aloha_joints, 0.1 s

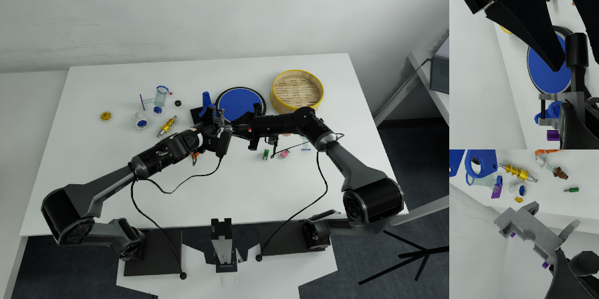R joints 16 80 -55 68 50 75, 285 -52 238, 27 82 -50, -96 20 -20, 31. L joints -51 80 -62 32 27 48, 297 1 248, 66 -47 -58, -51 29 -81, 6. Camera -144 -4 924, 46 -1 -89, -6 -100 -1
[-0.898, 1.393, -1.091, 0.554, 0.463, 0.839, 0.06, 0.271, 1.395, -0.967, 1.182, 0.875, 1.307, 0.31]

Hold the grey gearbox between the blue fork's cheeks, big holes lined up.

[-0.898, 1.393, -1.091, 0.554, 0.463, 0.839, 0.00, 0.271, 1.395, -0.967, 1.182, 0.874, 1.306, 0.32]
